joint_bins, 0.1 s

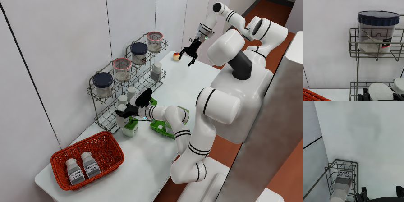R joints 23 79 -78 -61 81 91 74, 378 -322 179, 25 50 -83, -96 1 -28, 61. L joints 4 -111 130 122 29 -61 -52, 417 189 208, 88 0 -48, 0 -100 0, 41. Camera -144 757 1102, 39 -56 -73, -82 -58 1

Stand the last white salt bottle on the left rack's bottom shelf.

128 128 128 128 128 128 128 254 119 128 121 120 121 130 128 126
